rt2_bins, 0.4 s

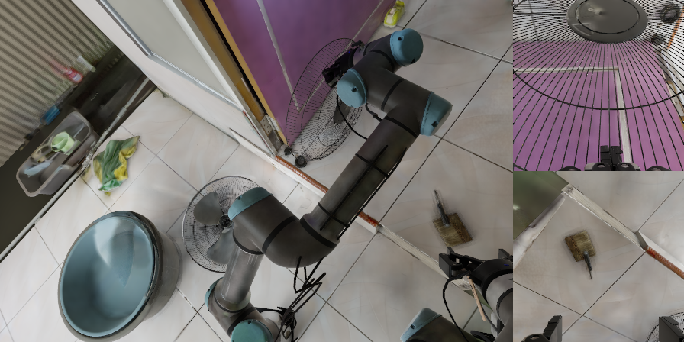R 263 -228 590, 49 1 -87, -1 100 1, 88. L 783 81 572, 41 62 -67, -84 55 0, 3. Camera 152 -11 1350, 35 32 -88, 10 -95 -31

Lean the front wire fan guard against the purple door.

0 128 128 128 128 128 128 0 137 142 127 128 128 128 255
